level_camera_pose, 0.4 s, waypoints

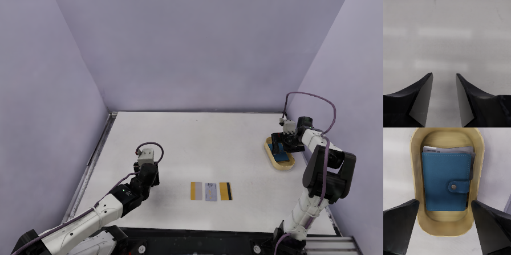R 455 795 540, -7 87 48, 99 1 12, 84. L -191 743 391, -7 52 85, 100 2 7, 41. Camera 857, -1 75 66, 100 1 0
R614699385493587548599501512084 L452686348493552585600502507041

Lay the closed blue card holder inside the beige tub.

R614674385493587548599501512091 L452686348493552585600502507042
